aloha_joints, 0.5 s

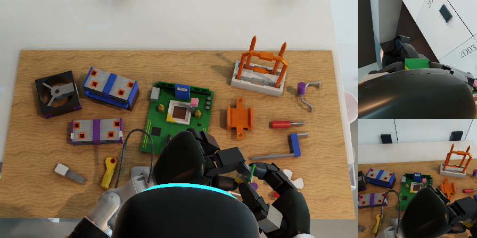R joints 36 -11 -2 -39 51 36 -2, 197 -85 161, 50 71 50, 84 -25 -47, 35, tips -31 62 136, -30 104 127, -56 40 57. L joints -1 16 -32 -11 55 -28 19, 197 -71 168, 8 -87 -49, 33 -44 84, 25, tips 2 67 131, 4 99 134, 43 42 57. Camera 0 0 859, 38 4 -92, 9 -100 -1
[-0.024, 0.279, -0.564, -0.191, 0.958, -0.494, 0.327, 0.26, 0.002, 0.067, 0.131, 0.004, 0.099, 0.134, 0.043, 0.042, 0.057, 0.630, -0.200, -0.038, -0.683, 0.887, 0.622, -0.040, 0.37, -0.031, 0.062, 0.136, -0.030, 0.104, 0.127, -0.056, 0.040, 0.057]

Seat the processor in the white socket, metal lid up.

[-0.022, 0.274, -0.566, -0.193, 0.962, -0.493, 0.326, 0.00, 0.002, 0.067, 0.131, 0.005, 0.099, 0.134, 0.043, 0.042, 0.057, 0.629, -0.198, -0.038, -0.683, 0.886, 0.626, -0.041, 0.59, -0.031, 0.059, 0.136, -0.031, 0.106, 0.128, -0.056, 0.040, 0.057]
